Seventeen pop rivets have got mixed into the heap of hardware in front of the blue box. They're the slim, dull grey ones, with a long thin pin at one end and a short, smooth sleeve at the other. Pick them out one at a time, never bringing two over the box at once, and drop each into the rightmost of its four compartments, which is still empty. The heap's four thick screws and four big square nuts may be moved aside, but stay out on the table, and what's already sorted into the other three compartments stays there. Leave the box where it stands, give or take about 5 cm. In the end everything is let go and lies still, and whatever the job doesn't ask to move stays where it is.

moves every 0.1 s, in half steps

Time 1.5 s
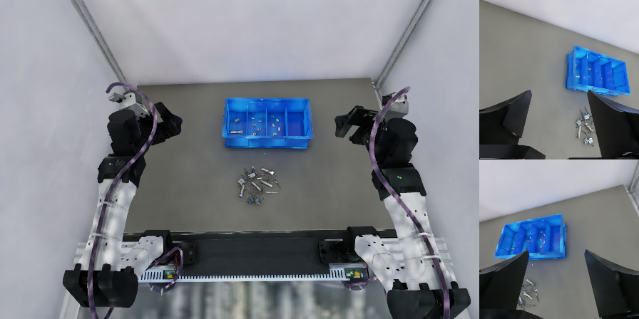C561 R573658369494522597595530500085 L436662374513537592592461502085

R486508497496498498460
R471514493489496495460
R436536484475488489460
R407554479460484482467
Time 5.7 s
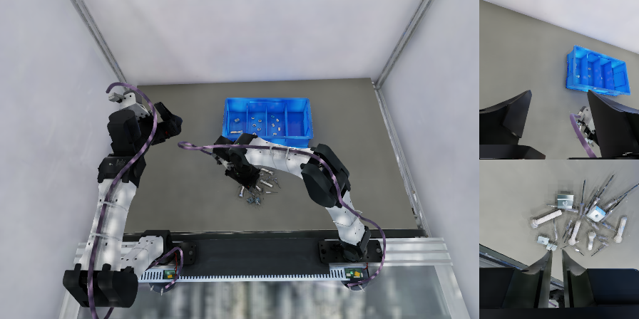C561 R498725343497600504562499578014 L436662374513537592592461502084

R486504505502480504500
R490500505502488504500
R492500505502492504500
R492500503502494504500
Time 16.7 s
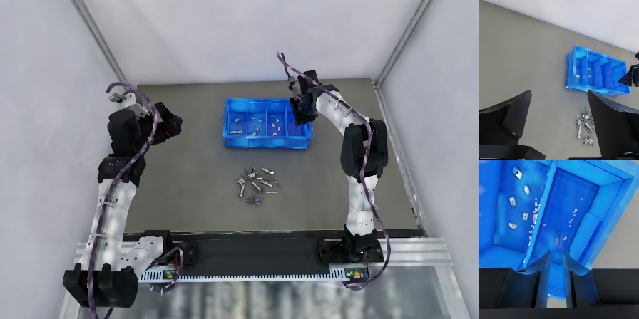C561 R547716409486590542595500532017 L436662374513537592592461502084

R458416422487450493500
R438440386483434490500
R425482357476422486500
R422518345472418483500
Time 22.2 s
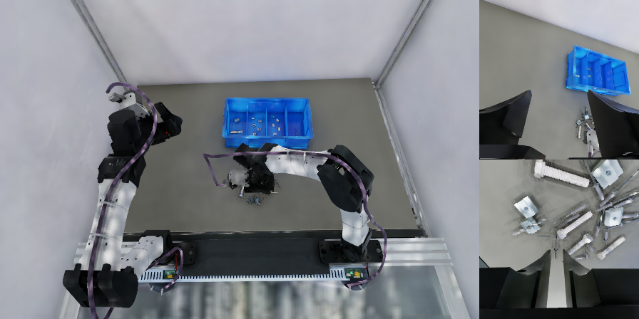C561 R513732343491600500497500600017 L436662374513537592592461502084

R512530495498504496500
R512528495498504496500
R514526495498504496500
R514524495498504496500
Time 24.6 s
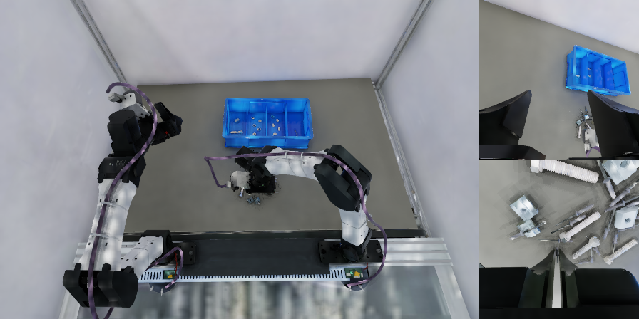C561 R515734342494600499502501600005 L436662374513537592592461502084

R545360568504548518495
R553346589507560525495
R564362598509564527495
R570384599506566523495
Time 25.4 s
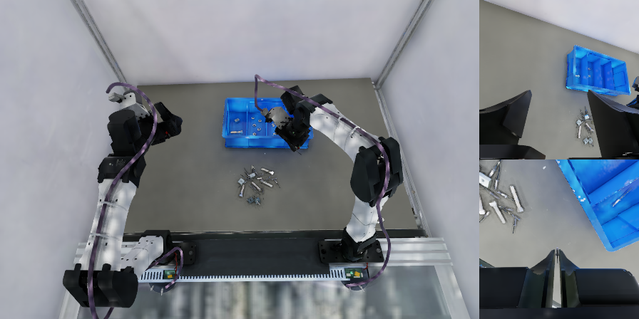C561 R538707376480596519564498577005 L436662374513537592592461502084

R546468638514566521495
R539482645516566518495
R526496654522568518495
R516506661528570517495
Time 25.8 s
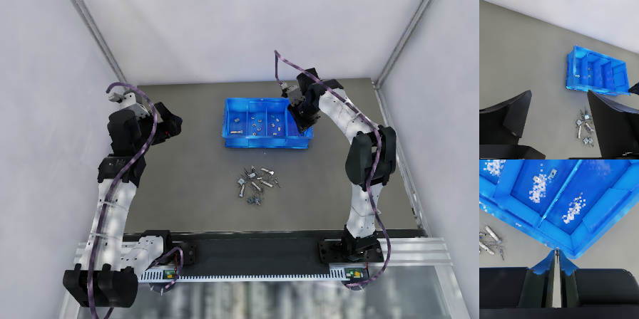C561 R546708396482594529586501552005 L436662374513537592592461502084

R507536630525556511495
R502558602521542508495
R497550567519524506495
R497538545517514504495
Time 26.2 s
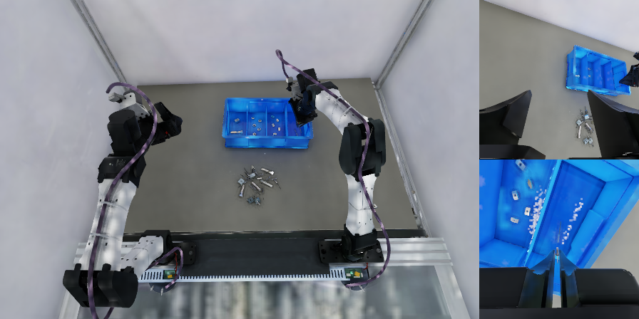C561 R547719408486592537594501534005 L436662374513537592592461502084

R497516530512508503495
R497496528512504501495
R497488526512504501495
R498488522510502499495
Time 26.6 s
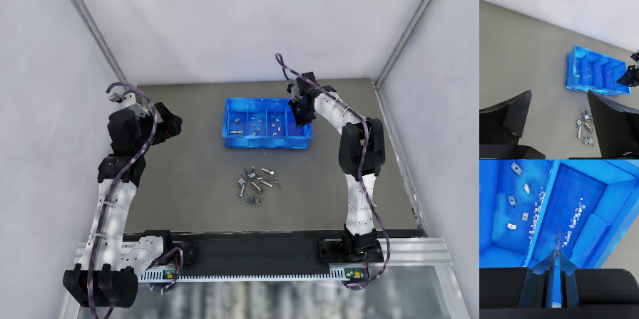C561 R546721409485591539595501532005 L436662374513537592592461502084

R500488520510502499495
R500488518508502499495
R500490516506502499495
R499490512
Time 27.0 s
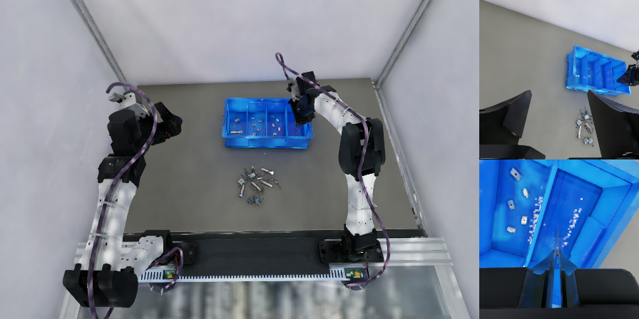C561 R547721410486590541595500531005 L436662374513537592592461502084

R499492510
R499490508
R499490508
R499492506
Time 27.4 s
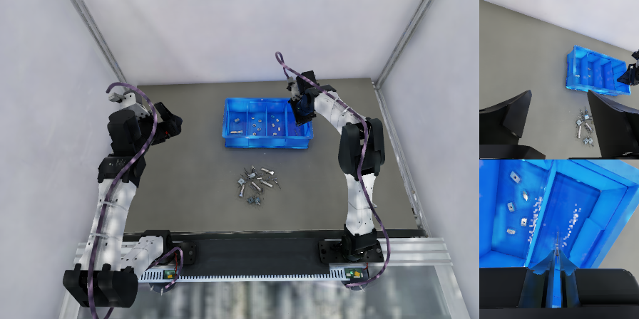C561 R547720411487590542595500531005 L436662374513537592592461502084

R498494502
hold
hold
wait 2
R500502498500500500514
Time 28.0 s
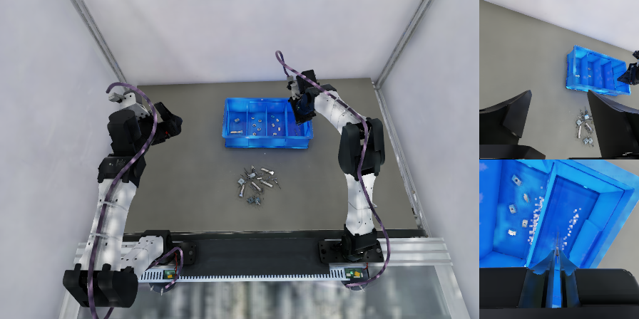C561 R547719412486589543595500531005 L436662374513537592592461502084

R500502498500500500513
R500502498500500500512
hold
hold
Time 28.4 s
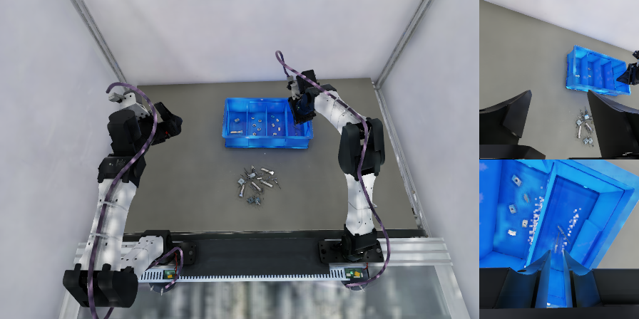C561 R547719412486589543595500531017 L436662374513537592592461502084

hold
hold
R500486496
R502472496
R494436479496498498500
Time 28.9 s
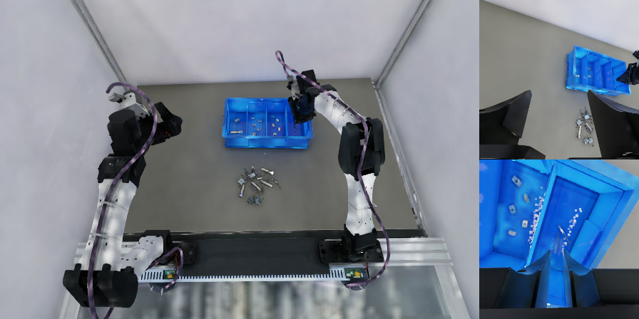C561 R547719412486589543595500531017 L436662374513537592592461502084

R486400461492496499500
R468400423490494497500
R452418384485492495500
R438454346479492492500
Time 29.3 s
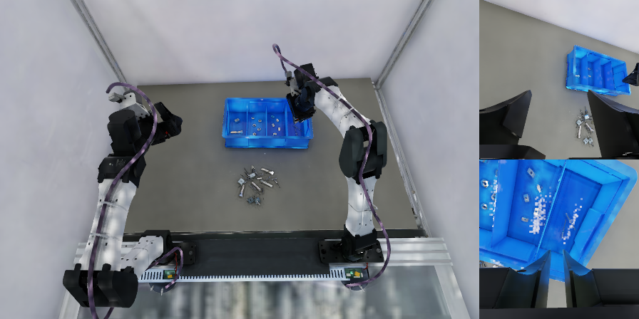C561 R542709405487591539595500532017 L436662374513537592592461502084

R437480334477492492500
R443506337477494490500
R452520344477496490500
R455530354479498490500
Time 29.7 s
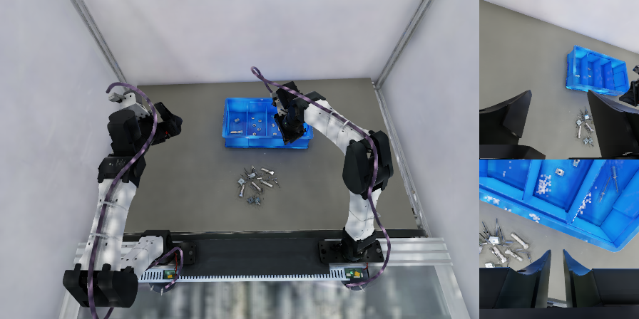C561 R532711381488595528593500538017 L436662374513537592592461502084

R453534358481498492500
R456542366483498492500
R455548374485498493500
R464540405492500497500
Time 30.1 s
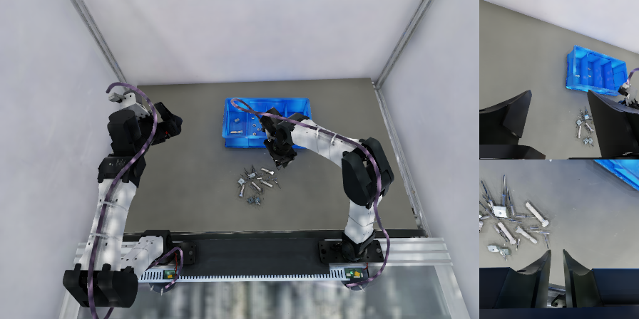C561 R525720360493598516591500541017 L436662374513537592592461502084

R471532431
R484510465
R493494487506504501500
R496484496506502501500
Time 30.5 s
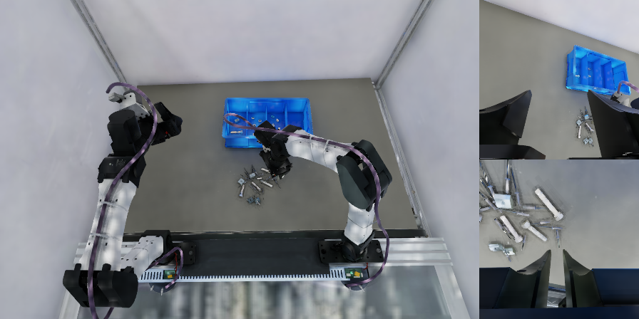C561 R522725354494599515592500540017 L436662374513537592592461502084

R500482496
R501482494
R501482492
R501484492
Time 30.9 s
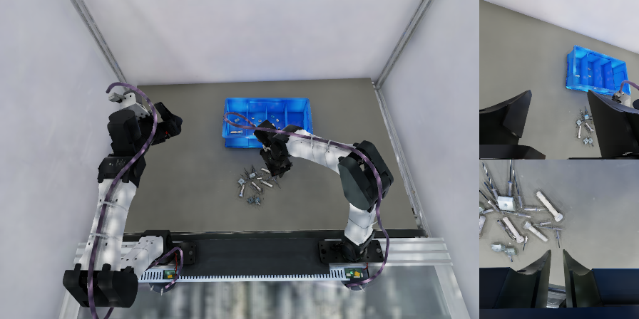C561 R522723355493598517592500539017 L436662374513537592592461502084

R503492492
R505500491
R507504491
R507506493
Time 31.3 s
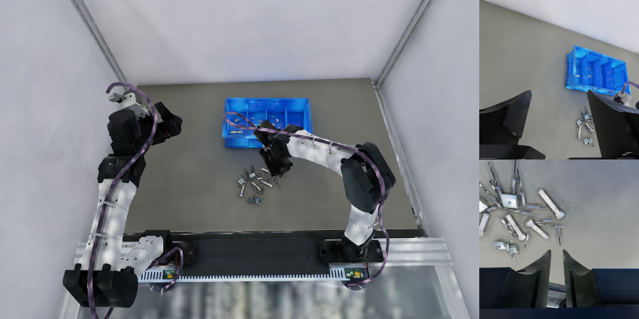C561 R522722355492598518592500540017 L436662374513537592592461502084

R506506495
R502504498
R502504498
R500504498
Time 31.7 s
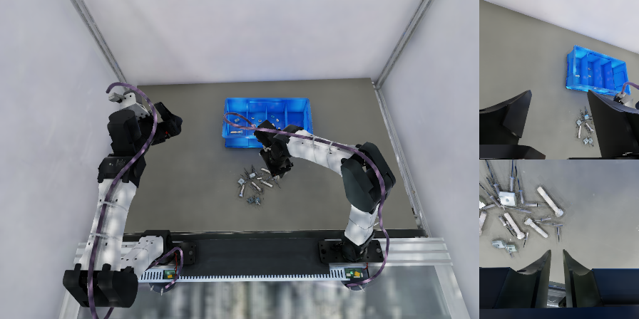C561 R522722354493598517592499540017 L436662374513537592592461502084

R500504500
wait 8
R500520502498492500500
R502538502498484500500
R502556504498482500500
R501566506498482500500
R493552513500488504500
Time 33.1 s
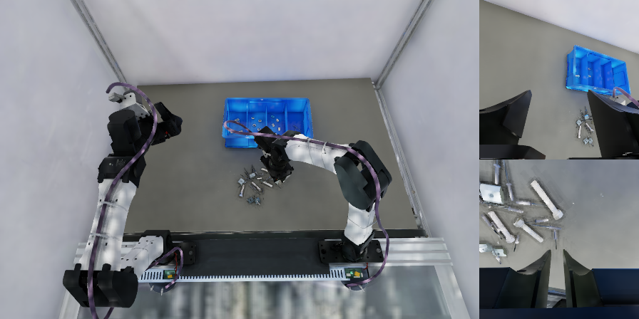C561 R524730352496599514589497546017 L436662374513537592592461502084

R489536515503492506500
R488520517503494508500
R489512515503496508500
R491510513503498506500
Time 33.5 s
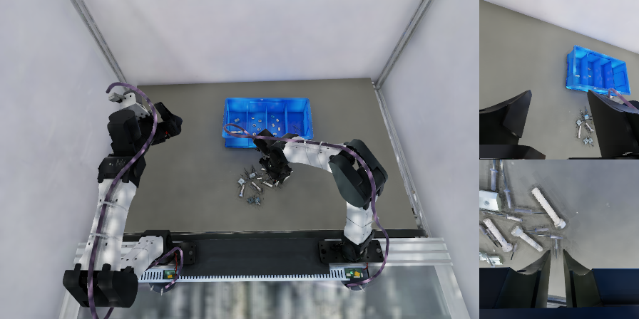C561 R524733353495599515588498548017 L436662374513537592592461502084

R495512509
R495512509
R497512508
R497510508
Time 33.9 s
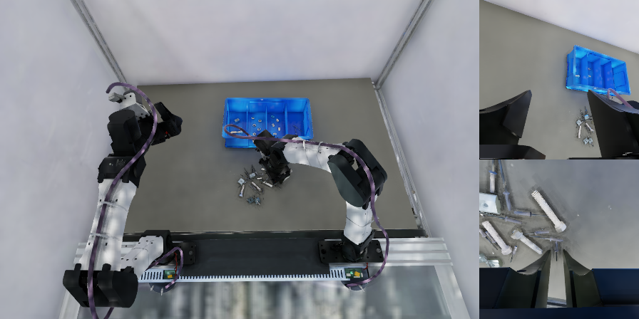C561 R523734353494599515588498548017 L436662374513537592592461502084

R497506508
R497504508
R497504508
R497504506
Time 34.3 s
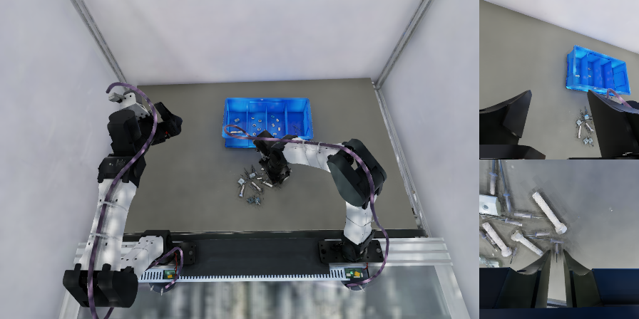C561 R523735353494599515588498548017 L436662374513537592592461502084

R496502504
R498502504
R498502504
R498502504500500502482
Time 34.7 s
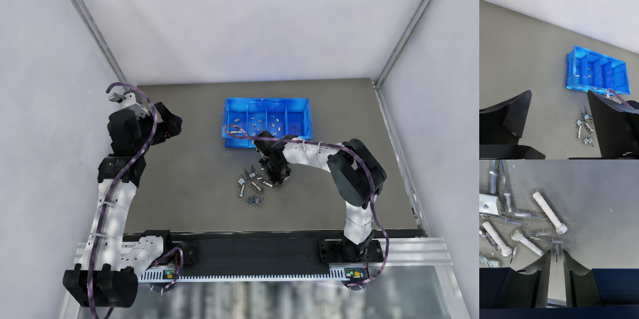C561 R523735353494599515587498549014 L436662374513537592592461502084

R499502506500500502482
R496502504500500504489
R494502503500500504495
R494502503500500502495
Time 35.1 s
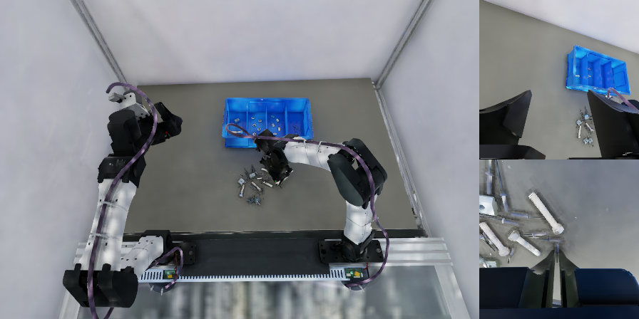C561 R524735354493599515587499549005 L436662374513537592592461502084

R494502503500500502495
R492502503
R494502503
R494502503
R494502503
R494502503
R494502503
R494502503
R494502503
R494492503
R494482503
R494454503502500504495
R494426503
R494404503
R493386507507502505495
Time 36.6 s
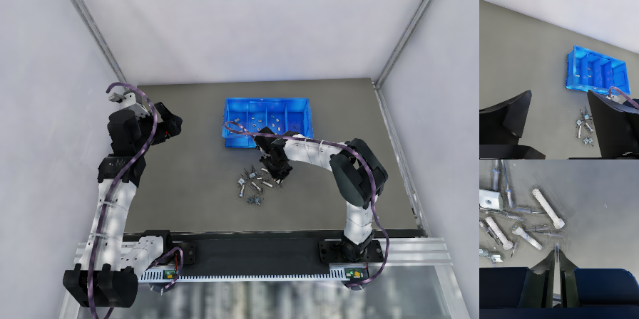C561 R524732353494599513587499549005 L436662374513537592592461502084

R494398505507502505495
R500418498504502504495
R503444494
R503458494
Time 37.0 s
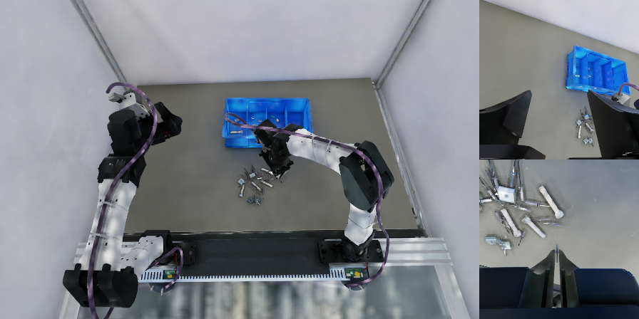C561 R523723354493599514587499549005 L436662374513537592592461502084

R500462496
R496462500506502503495
R494462505507502505495
R494462505507502505495
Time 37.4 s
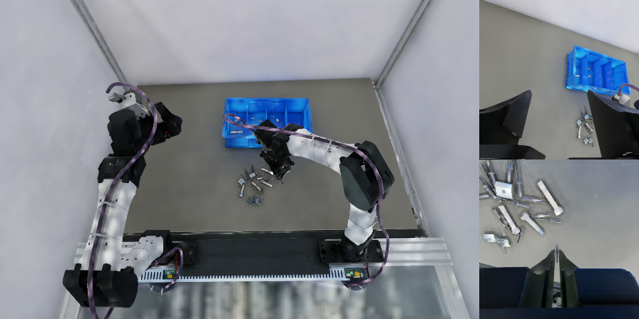C561 R524723354493599513587499549005 L436662374513537592592461502084

R494464505507502505495
R494474503504502504495
R498490500
R500502498
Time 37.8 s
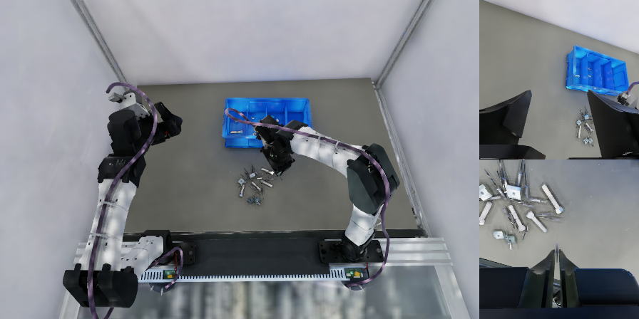C561 R523717355490598517588500548005 L436662374513537592592461502084

R502508496
R500508498
R500508500
R498508500
R500506500
R500506500
R500506500
R500506500
R500506500
R500506500
